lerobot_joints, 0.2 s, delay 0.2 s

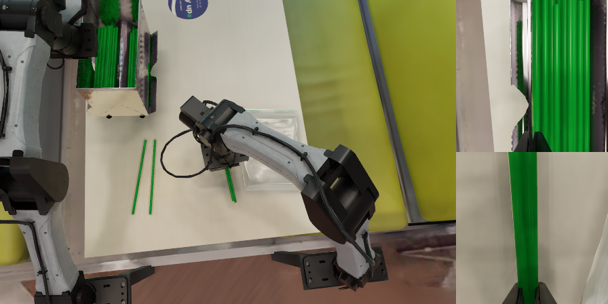R joints 43 124 95 -66 0 37, 283 -45 41, -7 -7 -100, 12 -99 6, 9. L joints -6 137 146 -75 -1 -2, 541 256 182, 40 -2 -92, -6 -100 0, 3. Camera 91 11 832, 27 -8 -96, -10 -99 5
{"right_j1.pos": 43.3, "right_j2.pos": 124.1, "right_j3.pos": 94.9, "right_j4.pos": -66.5, "right_j5.pos": 0.4, "right_j6.pos": 36.6, "right_grip.pos": 9, "left_j1.pos": -6.2, "left_j2.pos": 137.4, "left_j3.pos": 146.0, "left_j4.pos": -75.2, "left_j5.pos": -1.1, "left_j6.pos": -2.3, "left_grip.pos": 3}

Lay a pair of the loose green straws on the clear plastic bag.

{"right_j1.pos": 33.8, "right_j2.pos": 112.8, "right_j3.pos": 84.5, "right_j4.pos": -62.0, "right_j5.pos": 0.1, "right_j6.pos": 25.9, "right_grip.pos": 4, "left_j1.pos": -6.2, "left_j2.pos": 137.4, "left_j3.pos": 146.0, "left_j4.pos": -75.2, "left_j5.pos": -1.1, "left_j6.pos": -2.3, "left_grip.pos": 0}
